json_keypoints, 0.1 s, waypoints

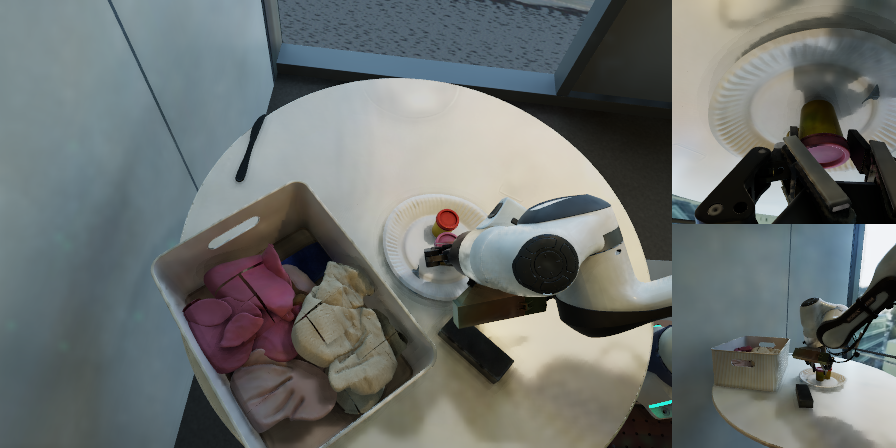R 450 -132 57, 13 -45 -88, 97 26 0, 48. Camera 629 255 865, 4 -46 -88, -100 -8 0
{"arm": {"points": [435.3, -78.1, 162.7, 417.4, -140.9, 56.4, 483.3, -123.1, 56.8]}}

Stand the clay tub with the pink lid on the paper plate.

{"arm": {"points": [436.5, -77.8, 162.0, 407.2, -144.3, 56.4, 493.9, -120.6, 55.7]}}
